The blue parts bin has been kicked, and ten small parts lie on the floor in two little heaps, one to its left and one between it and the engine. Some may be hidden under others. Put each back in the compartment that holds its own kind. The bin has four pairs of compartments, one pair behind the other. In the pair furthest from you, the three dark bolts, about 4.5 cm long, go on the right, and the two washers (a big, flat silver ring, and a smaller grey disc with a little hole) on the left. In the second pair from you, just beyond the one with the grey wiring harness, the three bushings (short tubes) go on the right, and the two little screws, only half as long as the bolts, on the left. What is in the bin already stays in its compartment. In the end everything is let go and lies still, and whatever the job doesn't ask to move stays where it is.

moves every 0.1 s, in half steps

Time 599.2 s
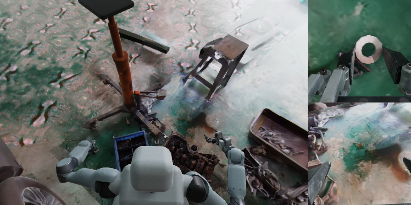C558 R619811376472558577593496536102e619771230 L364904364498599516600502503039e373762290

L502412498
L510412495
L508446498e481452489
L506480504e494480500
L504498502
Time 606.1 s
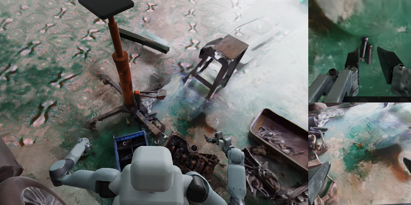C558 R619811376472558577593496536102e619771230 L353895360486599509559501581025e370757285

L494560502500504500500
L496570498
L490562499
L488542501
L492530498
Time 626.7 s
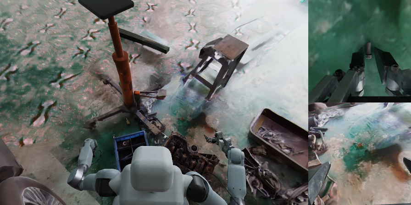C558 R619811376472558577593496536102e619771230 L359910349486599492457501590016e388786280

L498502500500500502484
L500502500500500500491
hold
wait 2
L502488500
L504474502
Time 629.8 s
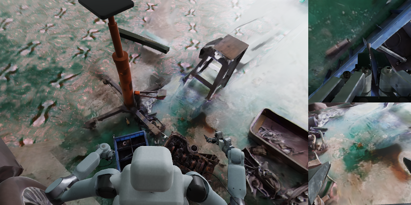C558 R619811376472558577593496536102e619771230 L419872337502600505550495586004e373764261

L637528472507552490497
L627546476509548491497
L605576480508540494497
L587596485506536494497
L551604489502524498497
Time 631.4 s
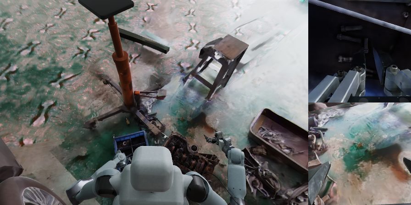C558 R619811376472558577593496536102e619771230 L449904334512599510582484555014e388786262

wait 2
L500476500
L500452498
L511414513504504500500
L525390522506506498500
L555388549508508496500
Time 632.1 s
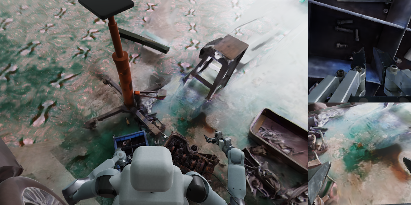C558 R619811376472558577593496536102e619771230 L451890334512599510583484553014e385782262

L574398566508510498500e530536534
L597420580508510496510e557562555
L607440586508510496510
L610464589506512496510
L610480589506512498505
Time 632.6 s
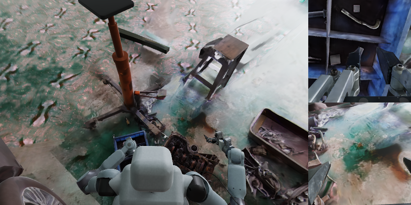C558 R619811376472558577593496536102e619771230 L474872352516598513587480544024e398796276

L604498590506510500500
L606510588504510498500e582526597
L599526584504510498500e580514593
L595534586504510500500
L580546567502508502500
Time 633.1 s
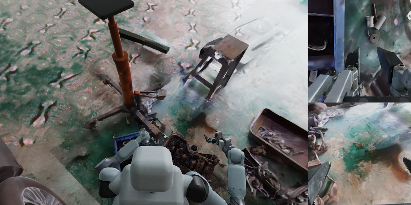C558 R619811376472558577593496536102e619771230 L504876376520597516591476534026e421803300

L564550556502506502500
L532550532502504502500e527490542
L515542519e506488532
L498524508
L496510504
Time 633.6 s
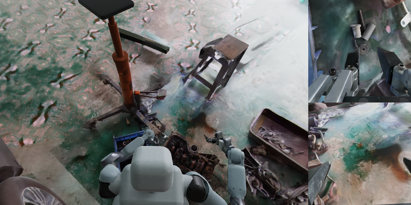C558 R619811376472558577593496536102e619771230 L511884382520597517592476531026e429802308

hold
hold
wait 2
L500510496494496502500
L502522492488490507500
L501536488483484511492
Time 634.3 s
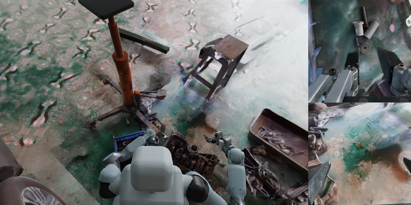C558 R619811376472558577593496536102e619771230 L512887381517598514592479535026e432802309

L501546486479482513492e550490537
L497538490483484513494e535484540
L490526499489490513500
L494512498494496506500
L498504498
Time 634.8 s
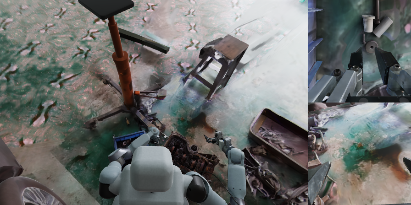C558 R619811376472558577593496536102e619771230 L512894379507600503588492546019e441801316

hold
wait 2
L500528498500492500500
L502556498500484500500
L500570494498490500500
L498566494e519496511
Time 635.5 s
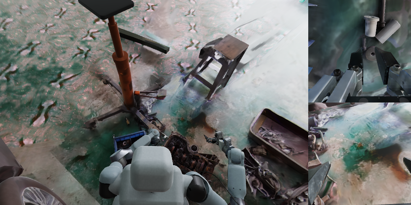C558 R619811376472558577593496536102e619771230 L513902379508600504585492552019e444801315

L496548498e511492515
L494532502
L500516502
L500510500
L500504500500500500482
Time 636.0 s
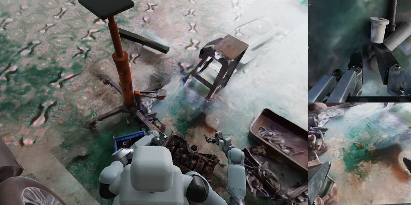C558 R619811376472558577593496536102e619771230 L512910379507600503585492552015e446800317

L500502500500500500482e497494510
L502500502500500500490e497494510
L496500504
L496500502
hold
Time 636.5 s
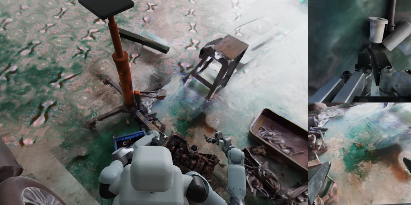C558 R619811376472558577593496536102e619771230 L513910379507600503585492552005e445800318

L498486500
L498474500
L500446500
L502424500
L506410502
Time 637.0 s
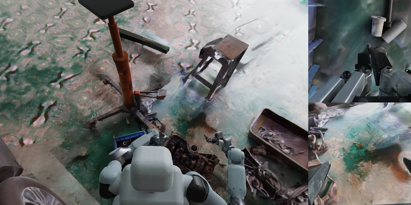C558 R619811376472558577593496536102e619771230 L510899378506600502585494553005e440799318

L508408502e461480518
L506442506e473482520
L502476508
L502498496
hold
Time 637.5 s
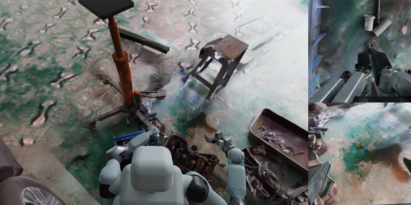C558 R619811376472558577593496536102e619771230 L511890379507600503585492552005e434797319

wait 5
L490478493502500498497
L479454483
L454434467506500494497
L441424452507500492497e386478467
L420432437507498492497e371468454
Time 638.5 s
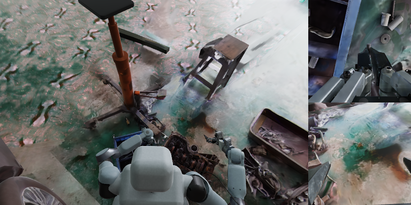C558 R619811376472558577593496536102e619771230 L501879372509599505584489554005e420795315

L424436433509502491497
L417450425507500492497
L415454425507500492497
L409468425509500491497
L407478424509500491497
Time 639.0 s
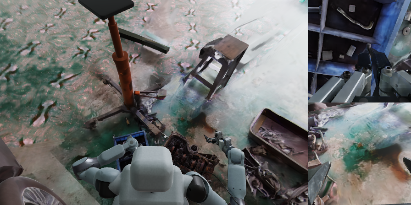C558 R619811376472558577593496536102e619771230 L478868354516598513582480553005e389783296

L405502422507498492497
L407516426507498492497
L418546435506498494497
L433564448506498496497
L450596463504498498497
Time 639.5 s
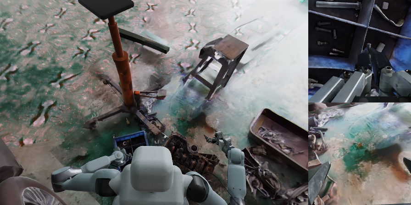C558 R619811376472558577593496536102e619771230 L456877338523595521580469552005e372763277

L460616474502498498497
L479614489
L488606497e535564482
L500578506e533558484
L498558508500498500497
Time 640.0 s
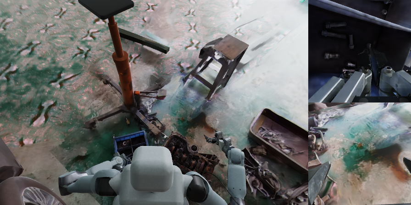C558 R619811376472558577593496536102e619771230 L454899336524595521579468552005e377773274

L497532510502500500514
L496516506500500500511
L500506504500500500508
L502502504
hold
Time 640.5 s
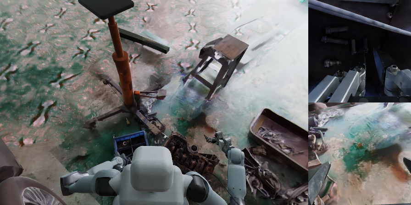C558 R619811376472558577593496536102e619771230 L453904337524595522579468552014e378774274

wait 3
L498476498502502500500
L496452494502504500500
L500412494508512498500
L508382498514516493500
L531376508525524486500
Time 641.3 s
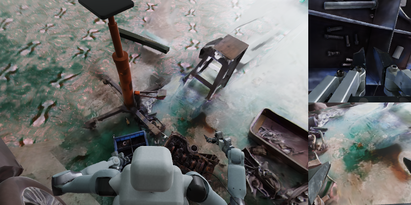C558 R619811376472558577593496536102e619771230 L453885337529592527582462542014e372763273

L551384517535532482500
L574414530541538483511e489474487
L589436541543540487511e507518488
L607466554538540498524
L612488565535538508518
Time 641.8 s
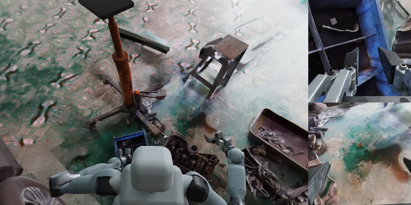C558 R619811376472558577593496536102e619771230 L472868346548577543585448499028e370761271

L617510573525538518512
L609526572516536531500
L609534578506536540500e609622585
L607542574499536544500e629606614
L599550574491536549500
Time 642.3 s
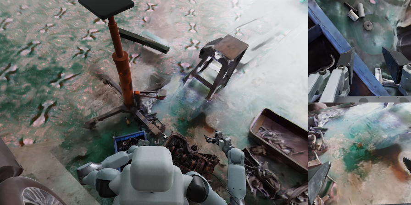C558 R619811376472558577593496536102e619771230 L504877364536588533589479460040e398789294

L588560571483538553500
L572560562483534545500
L538560564489532543500e631392716
L507556544492522533500e600414636
L492542539499516522500
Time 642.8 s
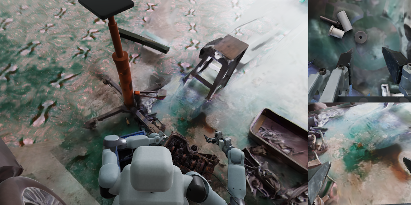C558 R619811376472558577593496536102e619771230 L520891374512598514579499439040e429780337

L485528517499506510500
L494510504
L496502502
hold
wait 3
L500512500508500494500
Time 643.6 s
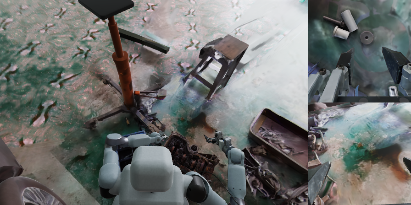C558 R619811376472558577593496536102e619771230 L519893376511598515578501438040e432779338

L502524500517500487500
L499546488517500485500
L505558484515500485500e493510488
L504556492508500494500e514506499
L498550504
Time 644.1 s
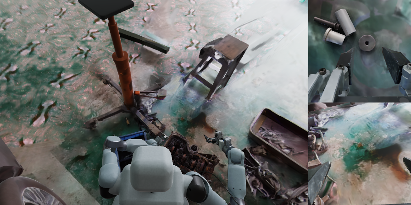C558 R619811376472558577593496536102e619771230 L519903375520594526578501438040e429781336

L507534512
L500530506
L498520502
L502512502
L502504500500500498461
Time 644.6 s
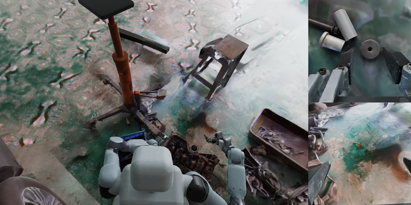C558 R619811376472558577593496536102e619771230 L520909377520594527578501438040e433783335

L502502498500500498461
L500502498500500500472
L500500498500500500475
L502500498500500500475
L502500498500500500475
L500486496
L498474494
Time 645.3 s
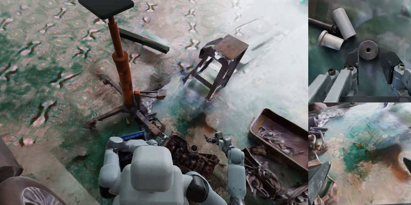C558 R619811376472558577593496536102e619771230 L520908376520594526578501438026e432783335

L496444492
L494422492
L497408488
L499406484
L503440490e475470514
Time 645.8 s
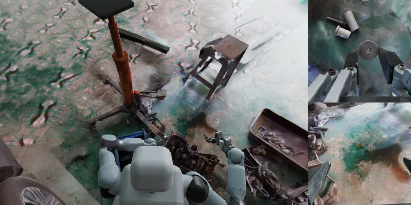C558 R619811376472558577593496536102e619771230 L517892373519595526579502438026e422777336

L508474498e495482512
hold
hold
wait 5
L484478497494490498490
L466454494490482499490
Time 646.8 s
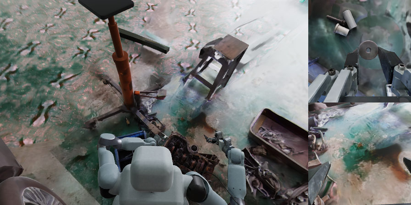C558 R619811376472558577593496536102e619771230 L515887372519595524581499441026e418773337

L424438507488472501490
L400436506486466499490e417452483
L376448512486464499490e408446476
L375458514486464501490
L369472514486462503490
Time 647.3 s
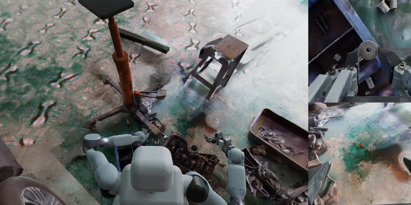C558 R619811376472558577593496536102e619771230 L487875373512598515595493470026e399763331

L369478516486460503490
L365492516486460503490
L365502520488460505490
L361522519488460507490
L363536518488458507490
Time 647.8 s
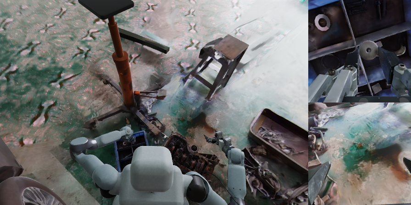C558 R619811376472558577593496536102e619771230 L454876375506600506600494505026e386757322

L375564514489460509490
L387584515489462509490
L420594507490472507490
L440596508494478506490
L468580502496486504490
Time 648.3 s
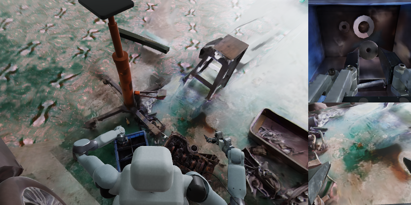C558 R619811376472558577593496536102e619771230 L435896378501600499595499530026e389763321

L478562497498492504490
L486534499498496504514
L490518497498498502511
L494508500500498500509
L494504498
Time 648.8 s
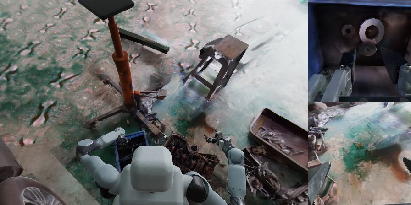C558 R619811376472558577593496536102e619771230 L433903378500600499594501533036e392766322

L496502498
L494502500
L494502500
L494502500
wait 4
L502474500500504500500
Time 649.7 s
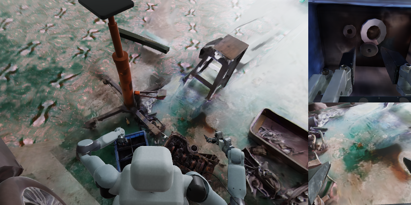C558 R619811376472558577593496536102e619771230 L432902377499600498594501533036e391765322

L504450500502508500500
L526410504506520496500
L548386501508532494500
L584386503512544493500
L608396499513554491500
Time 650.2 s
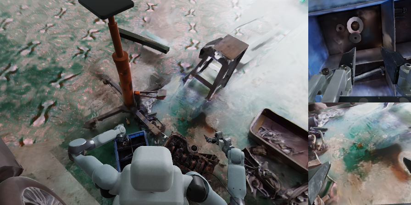C558 R619811376472558577593496536102e619771230 L442880378502600505600498508036e385756320

L632420494515562491500
L634442496518564495500
L648470491518566497500
L650484495520566497500
L644508493520564501500e570506568
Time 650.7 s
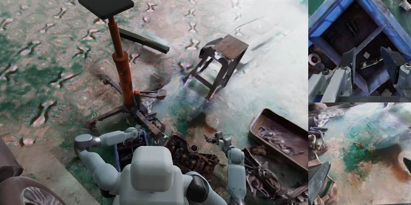C558 R619811376472558577593496536102e619771230 L477870379512598519588499452036e393756329

L640524497522562503500e585504573
L626548504522558505500
L613568509522554507500
L583582511516542507500
L557586509512532505500e588516537
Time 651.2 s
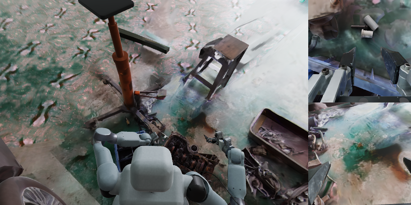C558 R619811376472558577593496536102e619771230 L508883381521593529556513418036e415762343

L521570515508518506500e566504526
L505552514506512506500
L497524514504504502500
L498510502
hold
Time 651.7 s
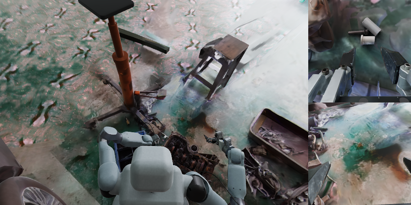C558 R619811376472558577593496536102e619771230 L510891383521593531549518415036e424764346

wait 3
L504532506
L511562511
L505572514
L501566516
L499546516
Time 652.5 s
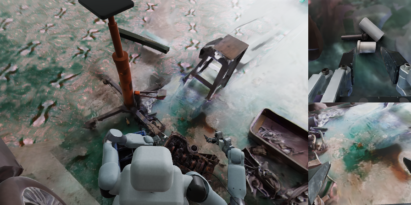C558 R619811376472558577593496536102e619771230 L513905385522593531549517415036e431770344

L499532510
L498518508
L500512504
L500504502500500500465
L502500500500500500465
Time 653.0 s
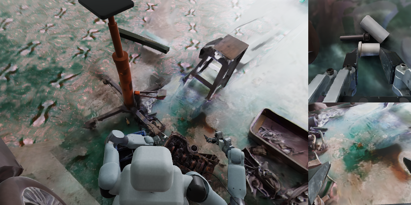C558 R619811376472558577593496536102e619771230 L513908387521593531550517415029e434772344

L500500500500500500472
L500500500500500500472
L500500500500500500472
L498486498
L496472494
L493444490
L493424484
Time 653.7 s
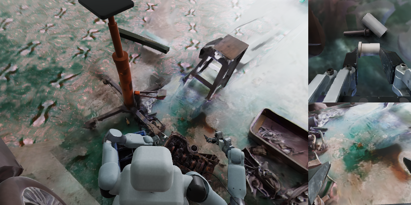C558 R619811376472558577593496536102e619771230 L511902385520593531550518415029e430768345

L497410482
L497408478
L503442486
L506476494
L504496496
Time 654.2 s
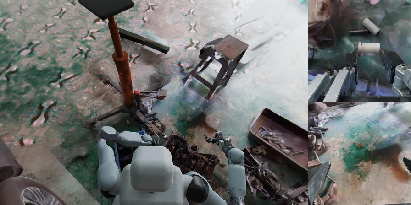C558 R619811376472558577593496536102e619771230 L510888382521593531550517415029e421761346

hold
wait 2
L491474489494488498490
L481450477490474497490
L469432458484458493490
L462430434475446491490e441478480
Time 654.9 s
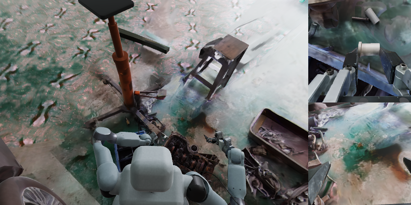C558 R619811376472558577593496536102e619771230 L503879376516595526570508429029e413760342

L457444422474440494490e445482477
L456452429478440495490
L451474425478438495490
L449488423478438497490
L451510423478436501490
